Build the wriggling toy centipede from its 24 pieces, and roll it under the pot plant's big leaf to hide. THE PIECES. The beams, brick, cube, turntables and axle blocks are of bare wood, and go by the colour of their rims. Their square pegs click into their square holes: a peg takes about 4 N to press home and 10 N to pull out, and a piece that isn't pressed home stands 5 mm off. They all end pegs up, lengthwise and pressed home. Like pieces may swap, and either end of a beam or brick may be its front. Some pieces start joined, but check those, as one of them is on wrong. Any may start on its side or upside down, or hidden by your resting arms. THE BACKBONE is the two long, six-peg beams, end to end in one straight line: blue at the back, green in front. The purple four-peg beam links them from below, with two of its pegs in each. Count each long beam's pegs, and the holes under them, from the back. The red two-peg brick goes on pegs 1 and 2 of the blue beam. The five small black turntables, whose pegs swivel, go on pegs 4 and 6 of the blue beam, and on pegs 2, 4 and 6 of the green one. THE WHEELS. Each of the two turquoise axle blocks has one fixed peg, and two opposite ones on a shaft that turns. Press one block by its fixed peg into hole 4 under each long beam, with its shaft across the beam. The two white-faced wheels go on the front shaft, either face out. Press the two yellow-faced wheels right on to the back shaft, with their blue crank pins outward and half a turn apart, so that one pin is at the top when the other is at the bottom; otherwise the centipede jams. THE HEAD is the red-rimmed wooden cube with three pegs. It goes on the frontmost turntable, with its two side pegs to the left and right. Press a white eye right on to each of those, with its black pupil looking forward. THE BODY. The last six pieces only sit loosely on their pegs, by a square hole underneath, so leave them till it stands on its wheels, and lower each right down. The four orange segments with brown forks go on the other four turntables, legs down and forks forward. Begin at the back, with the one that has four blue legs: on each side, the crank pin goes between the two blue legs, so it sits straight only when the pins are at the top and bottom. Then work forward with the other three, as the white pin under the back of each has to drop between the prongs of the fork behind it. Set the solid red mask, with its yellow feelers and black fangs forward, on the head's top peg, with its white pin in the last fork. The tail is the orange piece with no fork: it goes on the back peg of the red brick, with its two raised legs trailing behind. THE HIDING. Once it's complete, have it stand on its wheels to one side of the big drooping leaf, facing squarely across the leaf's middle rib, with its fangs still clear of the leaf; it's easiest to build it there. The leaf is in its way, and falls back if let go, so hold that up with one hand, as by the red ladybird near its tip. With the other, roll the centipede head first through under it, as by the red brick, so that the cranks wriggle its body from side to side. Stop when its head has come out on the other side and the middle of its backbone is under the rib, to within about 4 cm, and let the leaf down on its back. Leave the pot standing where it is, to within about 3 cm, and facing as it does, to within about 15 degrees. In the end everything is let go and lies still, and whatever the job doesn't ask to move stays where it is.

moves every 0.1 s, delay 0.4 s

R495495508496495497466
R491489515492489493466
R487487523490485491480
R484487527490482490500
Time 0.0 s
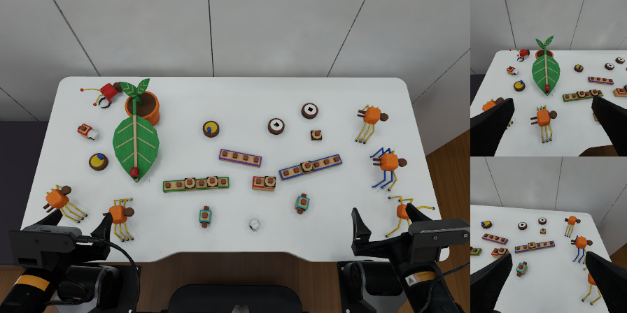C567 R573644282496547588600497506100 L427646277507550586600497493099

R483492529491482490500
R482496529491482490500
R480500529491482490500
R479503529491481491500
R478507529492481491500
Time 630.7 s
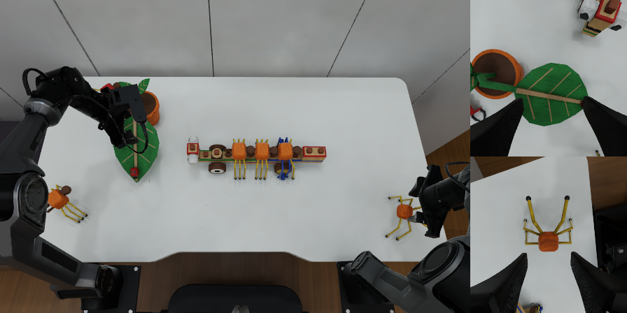C567 R612681291498600501472500404058 L429675340523597512536503407076

L462507477499493499500
L464508475499493499500
L465508473499492498500
L467508471499492498500
L469508469499492498500
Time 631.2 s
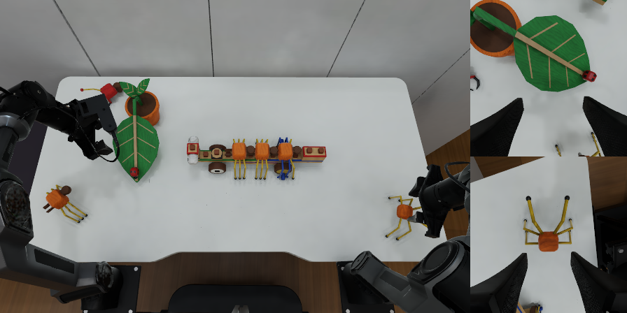C567 R612681291498600501472500404058 L412677332521597513545502411076

L470508467499492499500
L472508466500492499500
L474508464500491498500
L477508463500491498500
L480508464500492498500
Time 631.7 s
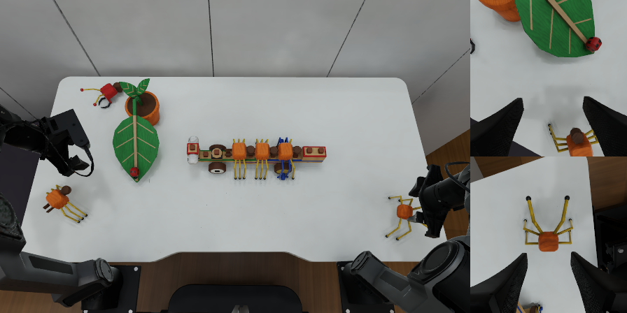C567 R612681291498600501472500404058 L398679321520597515554502416076

L487507474499494498500
L491506477500495498500
L494505479500495498500
L496504479500495498500
L497504481500496498500
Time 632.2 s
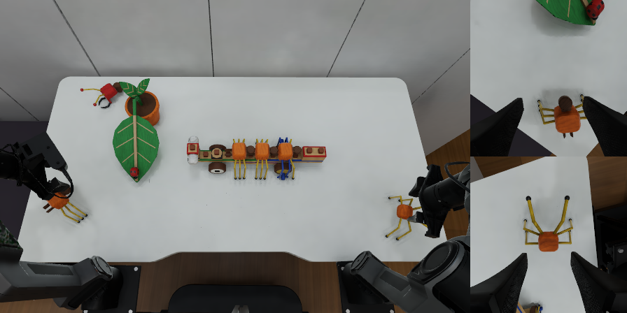C567 R612681291498600501472500404058 L387681308518597518563503422076

L498504484500496499500
L499504487499497498500
L500504488499497498500
L500503488499497498500
L501504488500497498500
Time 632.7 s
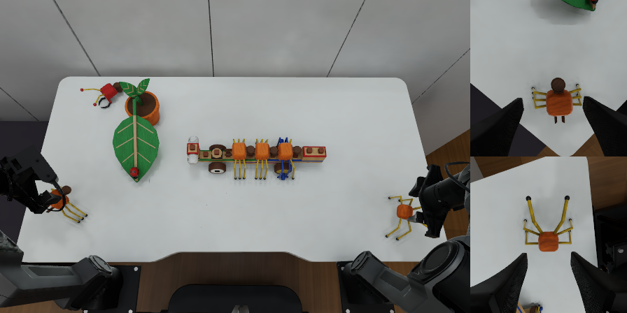C567 R612681291498600501472500404058 L384682301517596520567503426076

L501503489500497498500
L502503492
L502503494
L503503496
L504503497
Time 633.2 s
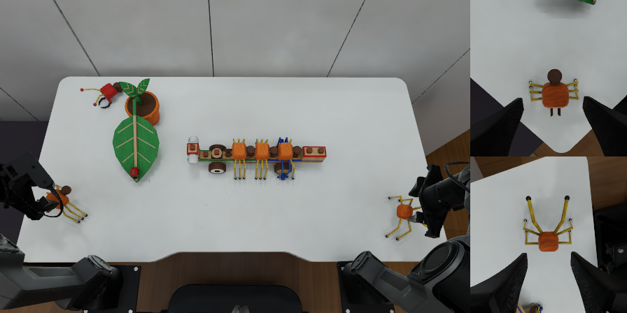C567 R612681291498600501472500404058 L383682297516596521569504428076

L504503497
L504503497
L504503497
L504503497
L504503497
L503502497
L502501498
hold
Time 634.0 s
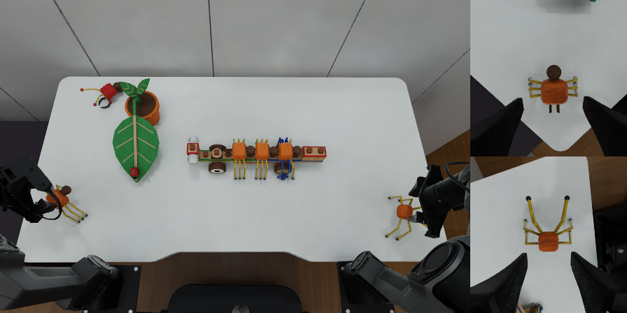C567 R612681291498600501472500404058 L382682297516596521570504429076

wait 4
L503508500
L504515501499500499500
L502515501
L501516503
L502515503
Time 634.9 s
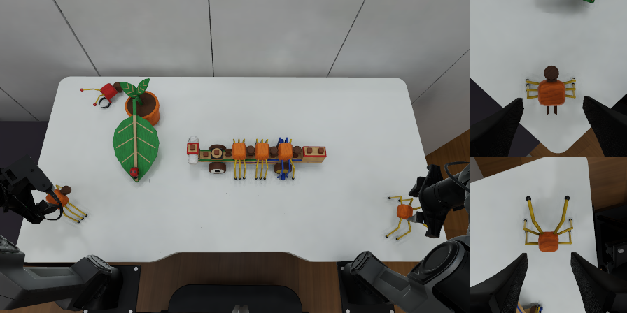C567 R612681291498600501472500404058 L383683296518596521570502429076

L502515504
L502511503
L502510503
L502510503
L502512503
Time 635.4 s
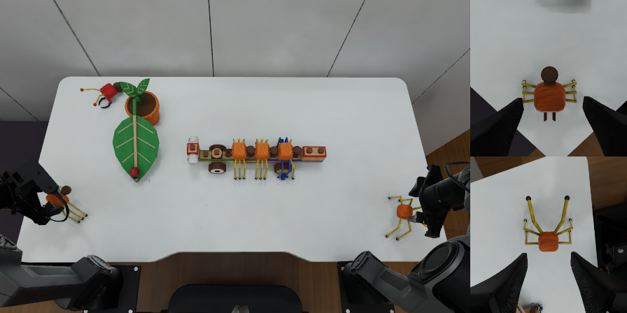C567 R612681291498600501472500404058 L384688296518596521571502430076

L502513503
L502510502
L502507502
L501504502
L501504501
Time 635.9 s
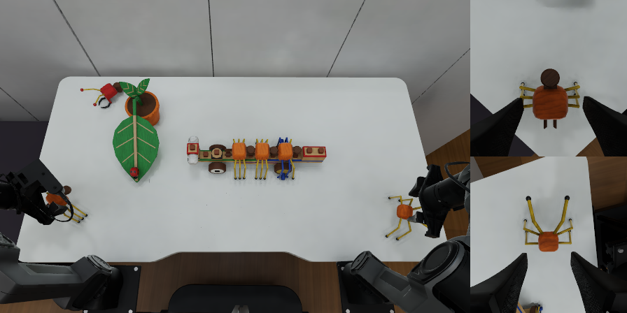C567 R612681291498600501472500404058 L385691297517596521571502430076

L501504501
L501504501
L501504501
L501504501
L501503501
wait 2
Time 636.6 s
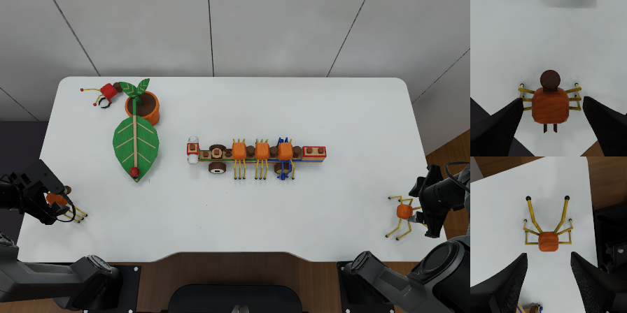C567 R612681291498600501472500404058 L385692297518596521571502430076

hold
hold
L500500500499499500460
L500500500499499500460
L499500500500500500460
L499500499500500500460
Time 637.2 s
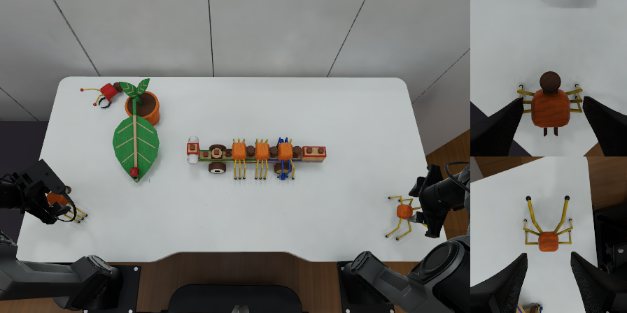C567 R612681291498600501472500404058 L385693297518596520571502429076

L499500499500500500460
L499500499499499500460
hold
hold
hold
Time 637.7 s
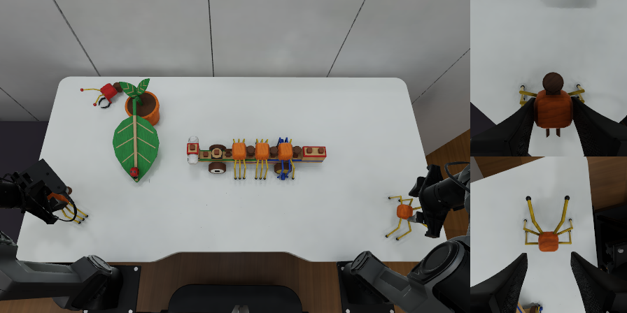C567 R612681291498600501472500404058 L385693297518596520571502429043

hold
L500483501500500500490
L500467502
L505449512501504501490
L509438520501507502490
L511439534504508506490
L510445543507507509490
L513451549509507510490
L517454551510507509490
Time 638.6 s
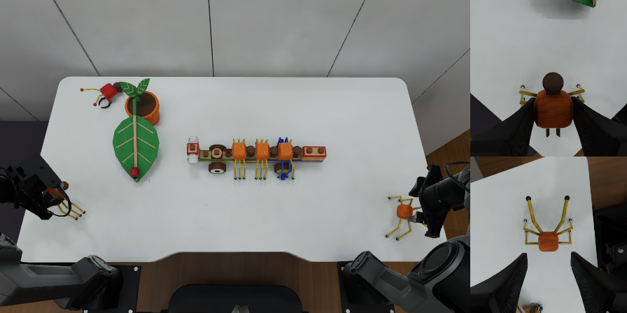C567 R612681291498600501472500404058 L387682301519596520568502427043

L520460544509506507490
L522467537508505505490
L521473532506505504490
L513482521504503503490
L515483520504503502490
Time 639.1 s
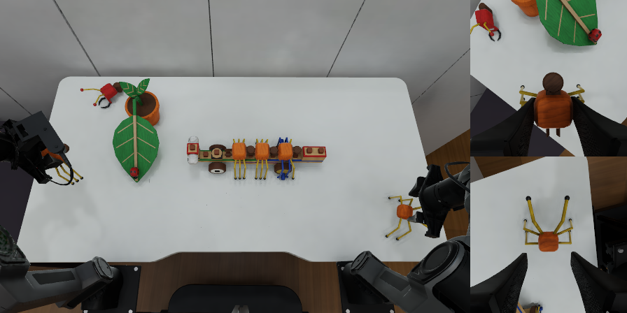C567 R612681291498600501472500404058 L394663322513595529557517420043

L520482521504503502490
L526478526505505502490
L518482519504503501490
L520483517504503501490
L525484518504504500490
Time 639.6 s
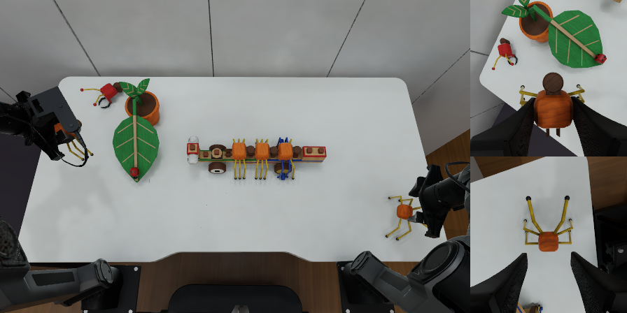C567 R612681291498600501472500404058 L403657332513593534550524417043

L532482521505505500490
L522484516504503500490
L524485514504503500490
L528485515504504500490
L535484517504505499490
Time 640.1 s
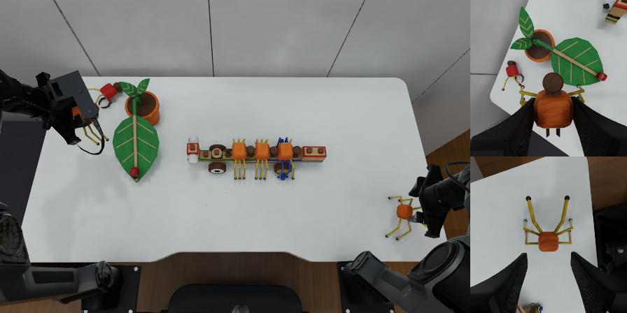C567 R612681291498600501472500404058 L415652340516592537543527414043

L525486513503503500490
L525487511503503500490
L530488509503504499490
L537488510503505499490
L527489508503503499490
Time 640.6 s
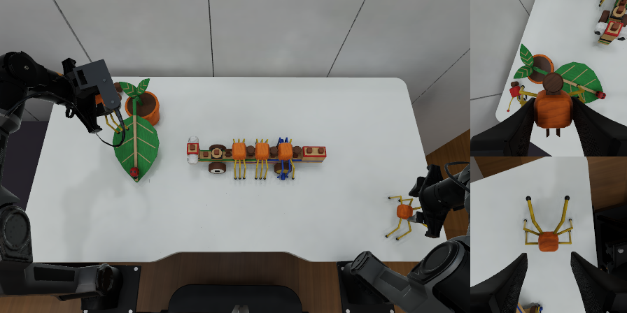C567 R612681291498600501472500404058 L428649346521590538537529411043

L528490507503503499490
L531490507502504499490
L539490507502505499490
L528491506502503499490
L528494502502503499490
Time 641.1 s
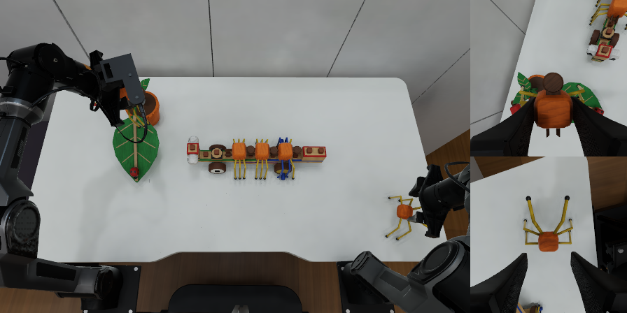C567 R612681291498600501472500404058 L441648348525590536530528409043

L530495500501504499490
L538496500501506499490
L528494502502504499490
L528497499501503499490
L530500497500504500490
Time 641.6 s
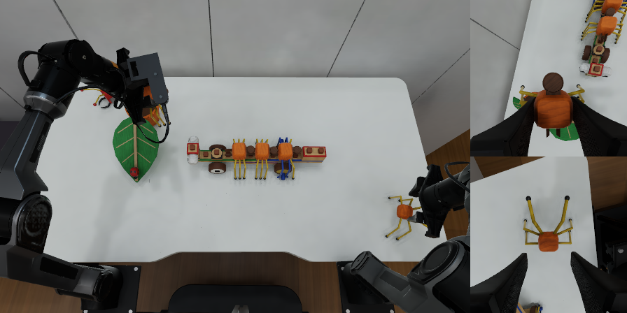C567 R612681291498600501472500404058 L455648349530590533523527406043

L537502495499505500490
L527499498500503500490
L525503495499503500490
L525507493498504500490
L530511489497506501490
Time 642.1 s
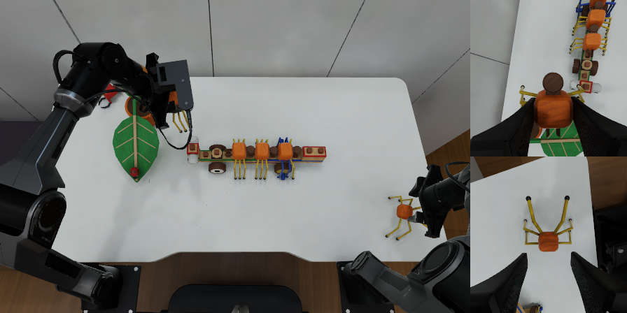C567 R612681291498600501472500404058 L470651347533590527514523404043

L523507493499504501490
L520510491498503501490
L518515488496503502490
L520522485494504503490
L514517489496503502490
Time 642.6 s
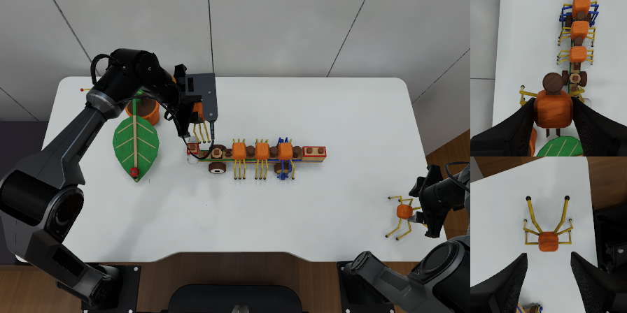C567 R612681291498600501472500404058 L482658342534592518505517402043

L508520488495503503490
L504521488495502503490
L504522487495503503490
L504520488495503503490
L504511494498502501490
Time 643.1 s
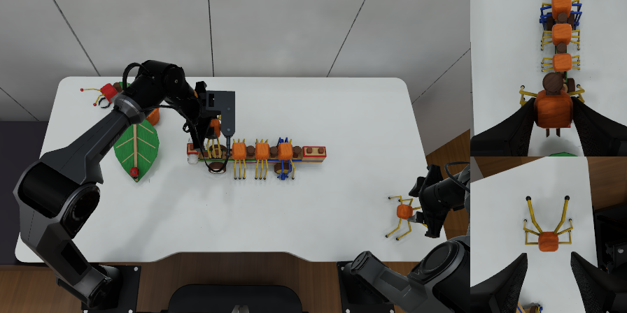C567 R612681291498600501472500404058 L488666336531595508498509400043

L503508499
L502507501
L502508503
L502507503
L502505503
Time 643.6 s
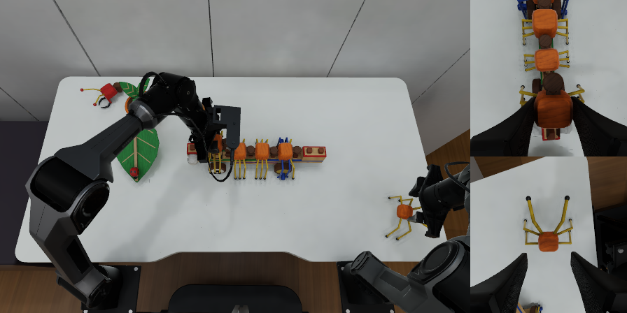C567 R612681291498600501472500404058 L489676331527596500495501400043

L501504503
L501504503
L501504503
L501501504
L501498504
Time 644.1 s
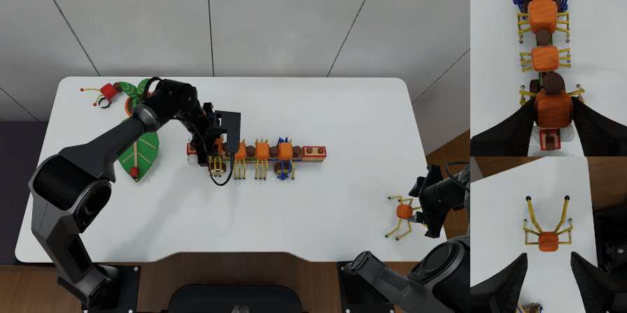C567 R612681291498600501472500404058 L489680331527596500494501400043

L501496504
L501495504
L501495504
L501495503
L501495503
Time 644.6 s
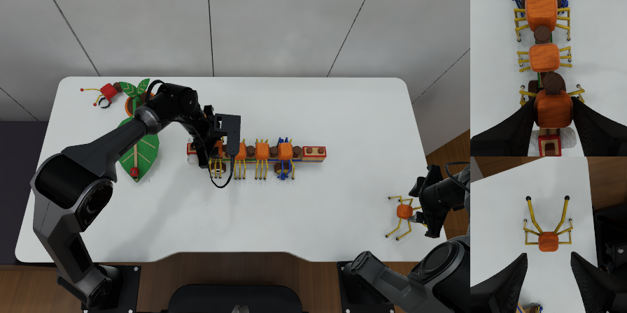C567 R612681291498600501472500404058 L490682331527596500494501400043

L501495504
L501495504
L501495504
L501495504
L501495504
L501495504
L501495503
L500495503
L500496503
L500496503
L500496503
L500496502
L500496502
L500496502
L500496502
L500496502
L500496502
L500496502
L500498503
L499500503
L499502504
L499505504
L499507504
L498508503
L498507501
L498505500
L498503500
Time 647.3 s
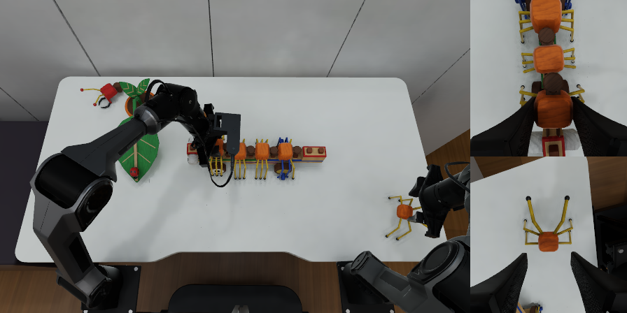C567 R612681291498600501472500404058 L490683332528596502495503400043

L498503500
L498503500
L499503499
L499502499
L499502499
L499502499
L499502499
L499502499
L499502499
L499502499
L499502500
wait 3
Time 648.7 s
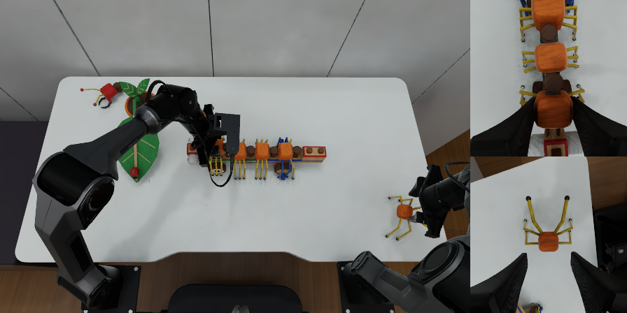C567 R612681291498600501472500404058 L490684332528596501495503400043

hold
L500502500499500500490
L500505500
L500504500
hold
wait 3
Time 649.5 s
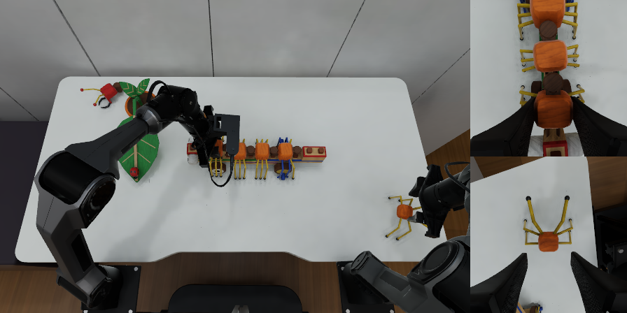C567 R612681291498600501472500404058 L489686332528596500495502400043

hold
hold
hold
L499501500
L499502499499500501490
L499502499
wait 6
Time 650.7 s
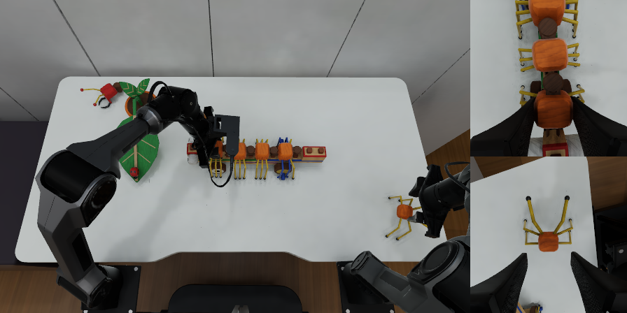C567 R612681291498600501472500404058 L489687332528596500495501400043

hold
L500500501
L499501500
L499502500
L499503500
L499504499
L499504499
L499505499
L499506499
L499506499
L499505499
L498507498
L498510498499500501490
L498511497
L497512497
L497513497
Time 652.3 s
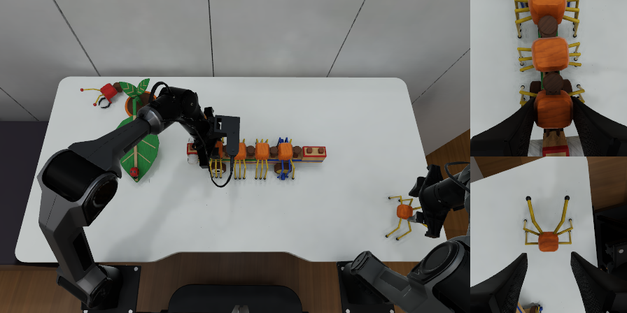C567 R612681291498600501472500404058 L489688332527596500495501400043

L497513497
L498509497
L499503498
L499502498
L499501499
L500500499500500500490
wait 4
L500500499500501500516
L499500499500501500516
L499501499500500500514
hold
hold
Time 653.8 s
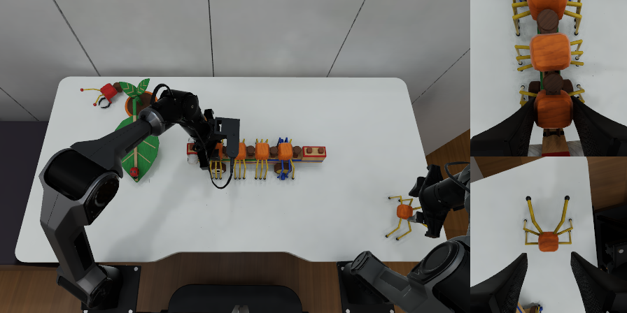C567 R612681291498600501472500404058 L489690332527596500495501400043

hold
hold
hold
hold
hold
hold
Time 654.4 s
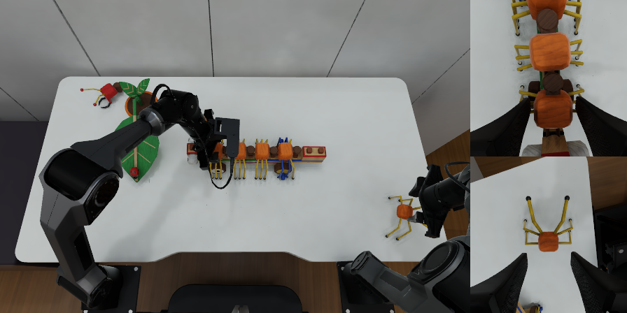C567 R612681291498600501472500404058 L489690332527596499495501400057

hold
L496485500500500500517
L492471501500500500517
L490451505501496499508
L489437507502493499500
L491436516505487497500
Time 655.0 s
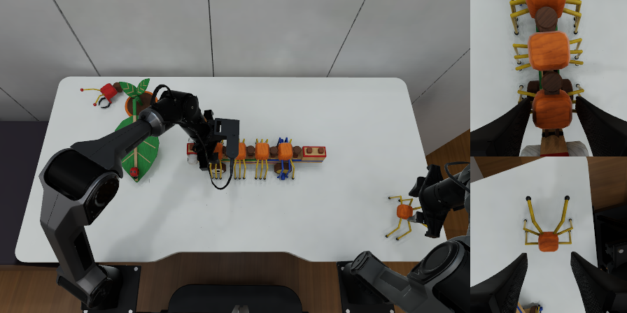C567 R612681291498600501472500404058 L489690332527596500495501400065

L492439523507483495500
L492447527507480494500
L490451528507478493500
L488456527505477493500
L487458525504477493500
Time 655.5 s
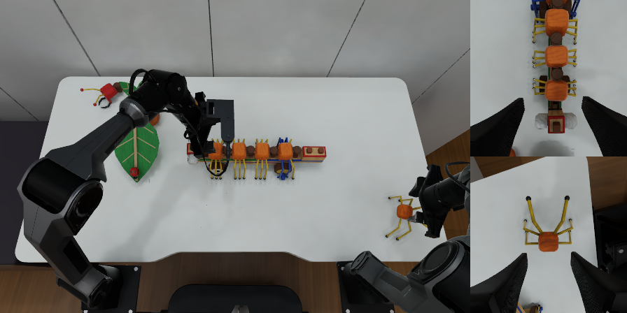C567 R612681291498600501472500404058 L486668336531595507505506400073

L485461524503476492500
L484464522502476492500
L483467520501476492500
L483469520500477491500
L482471519499477491500
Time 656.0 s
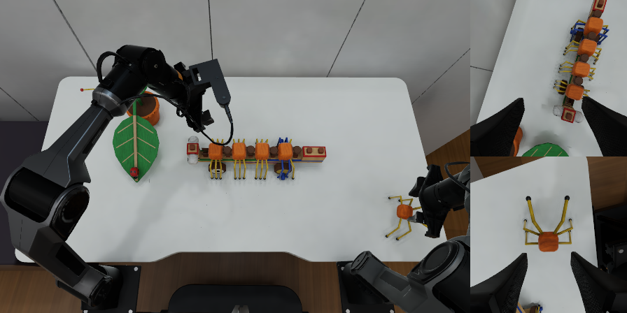C567 R612681291498600501472500404058 L482651347535590524536511407073

L481472519499477491500
L481474517498476490500
L481476516498477490500
L480478516497477490500
L480479516497477490500
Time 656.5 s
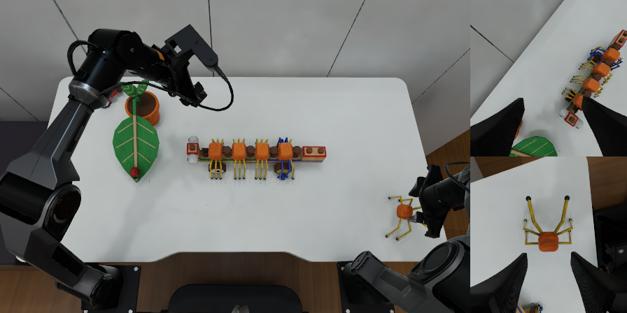C567 R612681291498600501472500404058 L475641354536586535564505423073

L480481515497477489500
L480483515496477489500
L480485515496477489500
L480484515496477489500
L480488514495478489500
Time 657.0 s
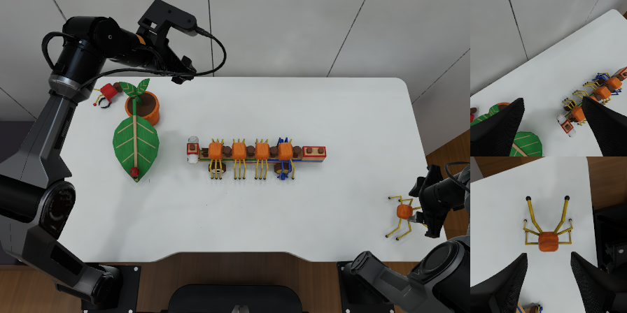C567 R612681291498600501472500404058 L468634360535583543585492447073

L479491515495478489500
L479495515494478489500
L479498515494478488500
L479499515494479488500
L479499515494479488500
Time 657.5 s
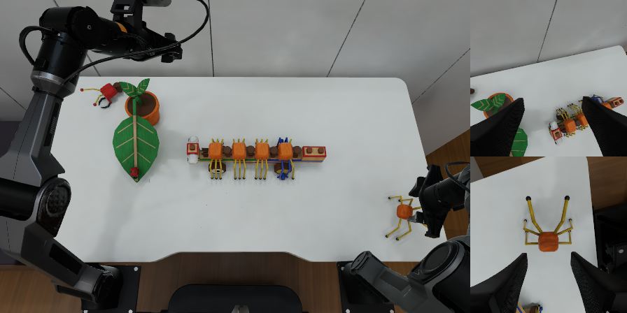C567 R612681291498600501472500404058 L460628365533581549594476476073

L480499516494479487500
L481500515494479487500
L481501515494479487500
L481502515494479487500
L480503515494479487500
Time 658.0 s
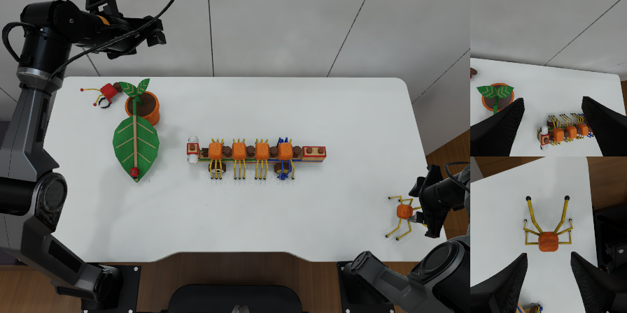C567 R612681291498600501472500404058 L451628369530580551592461506073

L480504515494479486500
L479505514494479486500
L479506514494479486500
L479507515494479487500
L479508515494479487500
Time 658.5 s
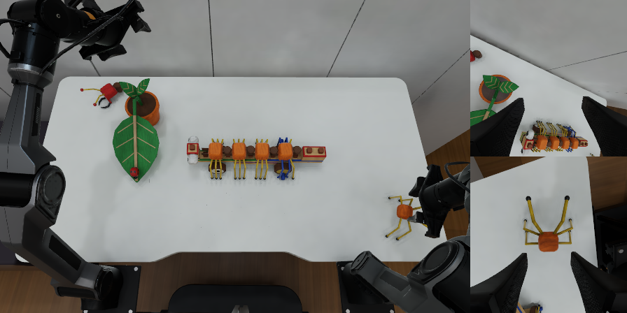C567 R612681291498600501472500404058 L443629373528580553579449535073

L479509514494479487500
L478511513494479487500
L478512513494479487500
L478513513493479487500
L478514513493480487500
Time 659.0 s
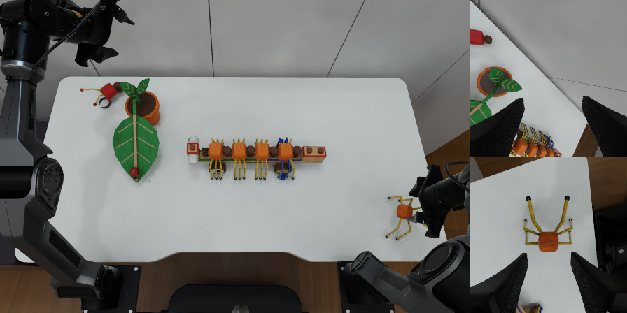C567 R612681291498600501472500404058 L435633376527581553555442560073

L478516512493480487500
L478519510492480487500
L479520509492480487500
L479522509492480487500
L478523508492480487500
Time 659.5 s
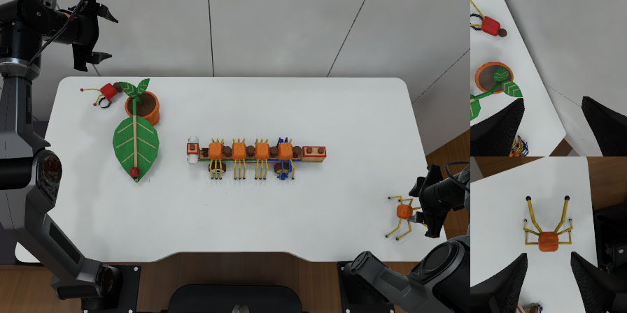C567 R612681291498600501472500404058 L426638380525581552525442578073

L478525508492480487500
L477527508491480488500
L478530507491480488500
L479532506490480488500
L480535504489480488500
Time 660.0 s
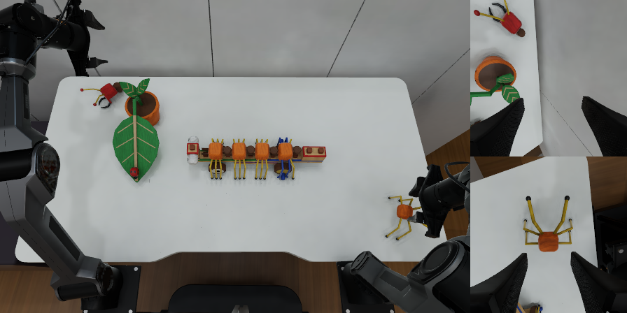C567 R612681291498600501472500404058 L418647382525583549493451587073

L480539502489481488500
L482541500488482488500
L483543499488483489500
L488535499490487492500
L490537499492489493500
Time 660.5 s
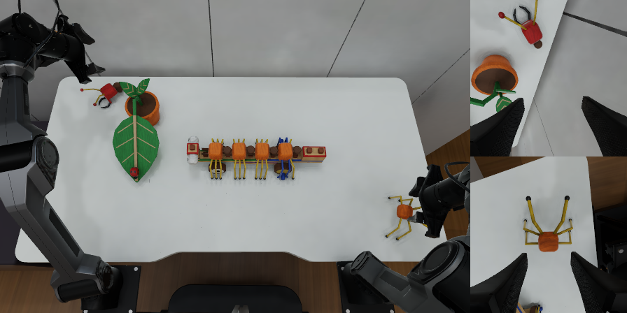C567 R612681291498600501472500404058 L409660383525586544463467587073

L490539500493489493500
L489541501493489493500
L491532501495491495500
L494528501496493496500
L496524502498495498500
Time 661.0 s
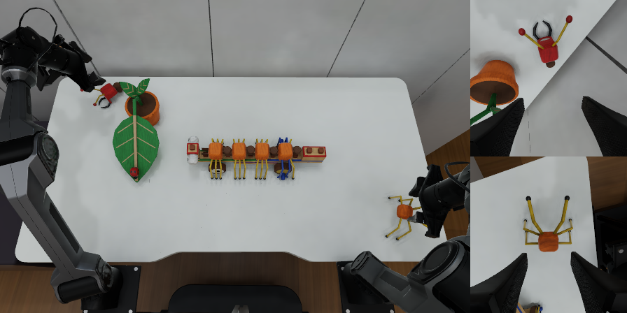C567 R612681291498600501472500404058 L404674382527588538445482582073

L496523503498496498500
L497522503498496498500
L497520502498496498500
L497517501498497498500
L498515501499497498500
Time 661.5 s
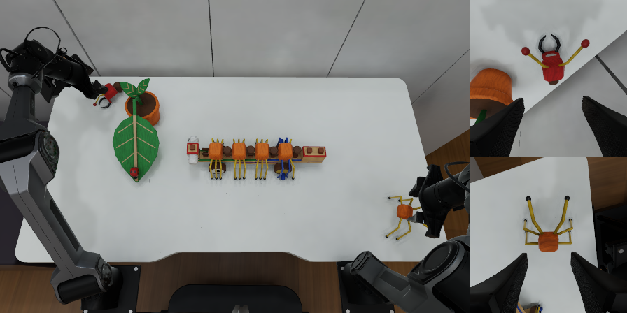C567 R612681291498600501472500404058 L401684383528589536438488577073

L498514501499497499500
L498514501499497499500
L498514501498498499500
L499511500
L499508500
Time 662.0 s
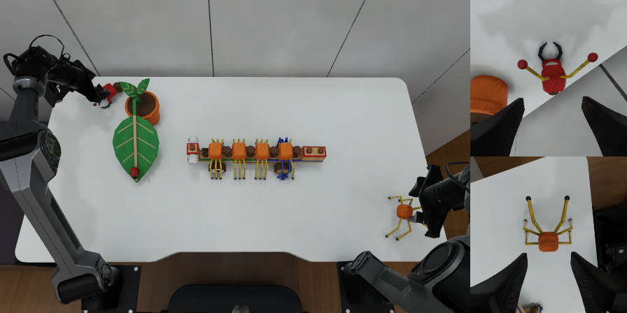C567 R612681291498600501472500404058 L400690383528589536435490575073

L499505501
L498503501
L499503501
L499502501
L499502501
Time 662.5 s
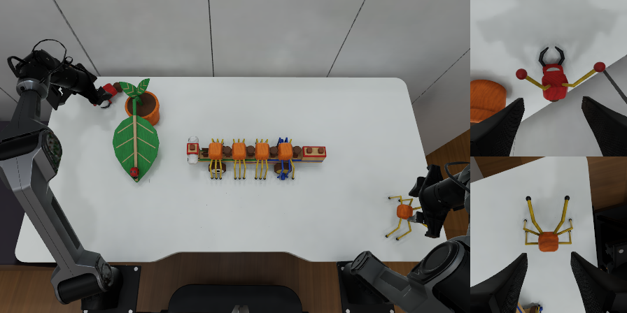C567 R612681291498600501472500404058 L400692383528589535435491575073

L499502501
L499502501
L499502501
L499502500
L499502500
L499502500
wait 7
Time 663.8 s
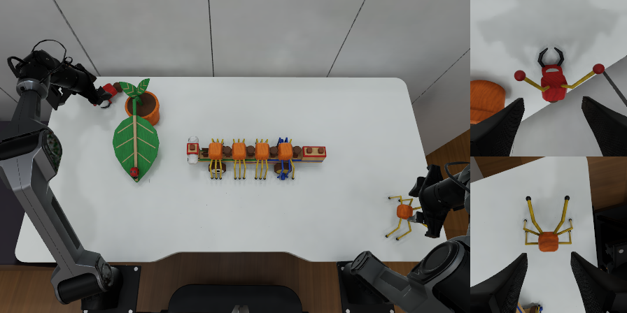C567 R612681291498600501472500404058 L400693383528589535434491575073

L501507504499499499500
L501513508498498499500
L502514508497498499500
L504514506
L505512504
L505510504
